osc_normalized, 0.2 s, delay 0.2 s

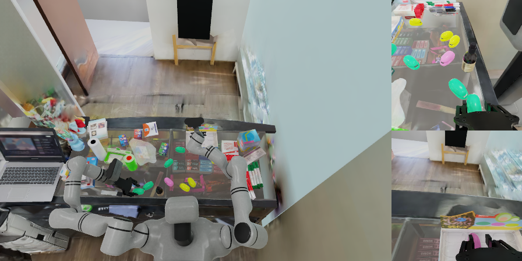R 597 -61 61, 65 -6 -76, 3 -99 11, 29. L 254 262 35, -4 -64 -77, -100 7 0, 42. Camera -145 -20 1156, 57 -2 -82, 1 -100 3

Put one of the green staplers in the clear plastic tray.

[0.000, 0.001, 0.030, 0.000, 0.000, 0.000, 0.04, -0.003, -0.006, -0.006, 0.000, 0.000, 0.000, -0.34]
